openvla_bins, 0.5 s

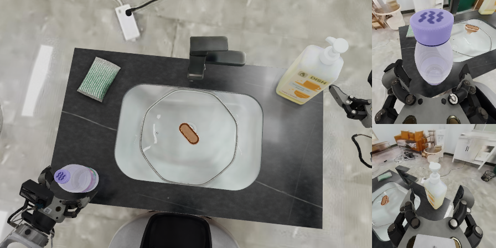R 365 -103 657, -39 -84 37, 92 -39 9, 102. L -290 141 786, 42 -75 51, 90 43 -10, 121. Camera 900, 0 -22 -98

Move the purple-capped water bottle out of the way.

128 128 128 128 128 128 217 128 128 128 128 128 128 171
